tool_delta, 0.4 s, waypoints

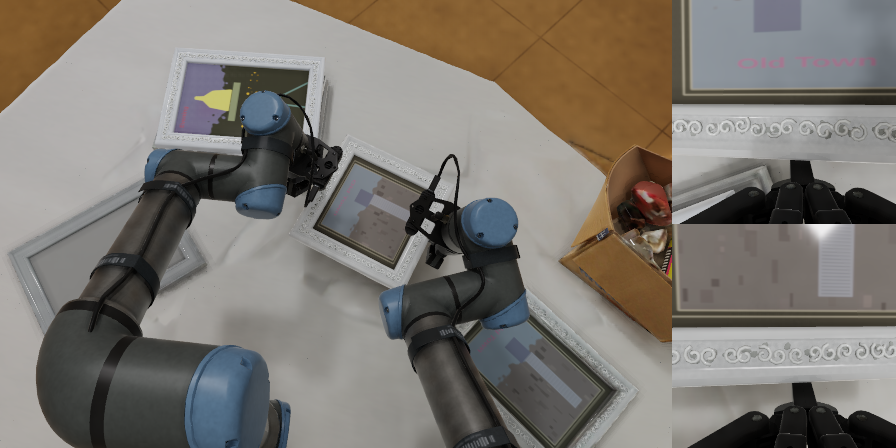R 203 1022 302, -9 98 20, 46 -14 88, 1. L -48 1023 435, 22 97 3, -46 14 -88, 1. Camera 1148, 0 95 31, 100 0 0

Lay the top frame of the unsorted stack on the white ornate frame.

R479491495499501500499 L530505506501500497499
